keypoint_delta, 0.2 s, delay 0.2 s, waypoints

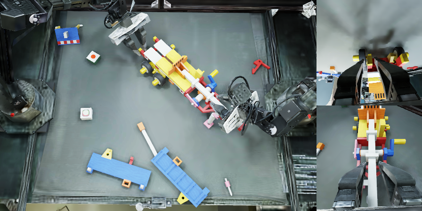R 188 884 351, -61 53 59, 70 1 71, 25. L -58 931 563, 35 86 -38, 74 0 68, 20. Camera 993, 0 93 35, 100 0 0

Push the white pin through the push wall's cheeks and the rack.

R505495495503500503497500497 L495490505497500497503500503
